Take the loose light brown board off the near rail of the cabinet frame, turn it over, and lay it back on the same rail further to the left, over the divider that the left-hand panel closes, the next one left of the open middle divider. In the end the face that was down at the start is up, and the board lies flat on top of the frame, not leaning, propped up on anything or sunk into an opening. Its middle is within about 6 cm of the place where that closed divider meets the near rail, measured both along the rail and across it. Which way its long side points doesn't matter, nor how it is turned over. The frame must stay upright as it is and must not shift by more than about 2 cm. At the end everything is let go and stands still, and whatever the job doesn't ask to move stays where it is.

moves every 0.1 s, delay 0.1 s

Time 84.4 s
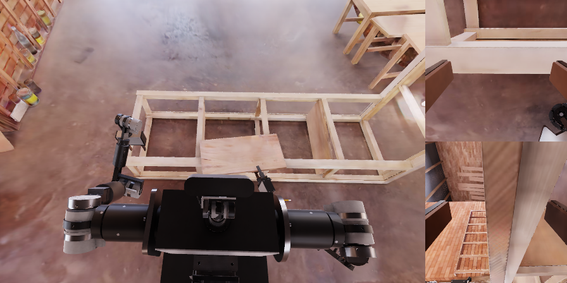C560 R564814378468504595501600497075e649782256 L385795402500600496600499498074e376772339

R499500504501500500500
R499501503
R499501503
R499500503501501501500
R499500503
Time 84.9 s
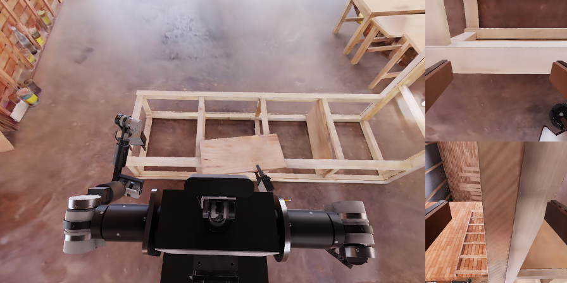C560 R563814380468502595501600498075e648783258 L385795402500600496600499498074e376772339

R499500502
R499500502
R499500503
R499500503
R500500502
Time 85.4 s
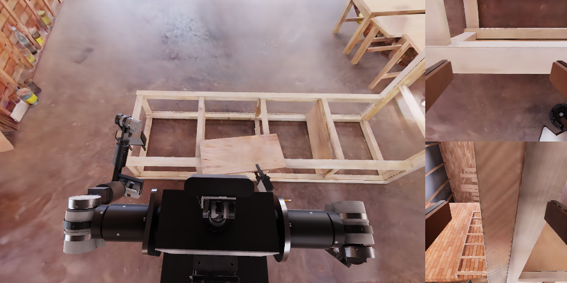C560 R562814381468502595500600498075e647783259 L385795402500600496600499498074e376772339

R500500502
R499500503501500500500
R499501503
hold
hold
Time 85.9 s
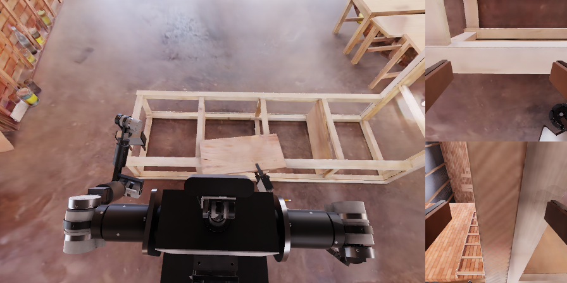C560 R562814383468501595500600499075e647784260 L385795402500600496600499498074e376772339

hold
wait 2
R500500500500501500460
R500500500500501500460
R500500500500500500460
R500500500500500500461
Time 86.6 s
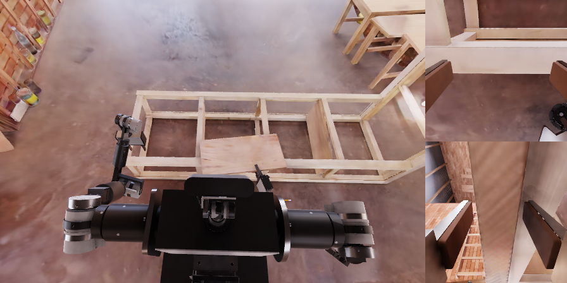C560 R562814383469501595500600499032e646784260 L385795402500600496600499498074e376772339

R500500500500500500476
R500499500500500500482
R500499500500500500482
R500500500501500500482
R502500495
R503500490
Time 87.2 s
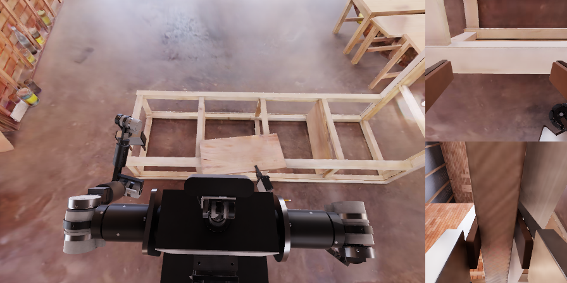C560 R562815382469501595500600500019e647784260 L385795402500600496600499498074e376772339

R504501489
R504501490
R503501490
R503501491
R502500493500501501490
